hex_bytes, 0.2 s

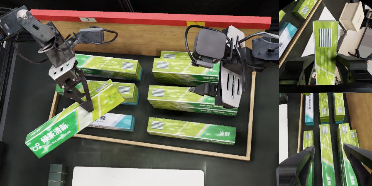R -15 628 229, -74 66 11, 16 1 99, 52. L -245 622 183, 41 68 -61, 38 -73 -56, 33. Camera 850, -20 93 30, 98 21 0

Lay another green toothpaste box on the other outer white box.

6BF7FC8A88137497ED0007DE6B7918B0F669A5592B
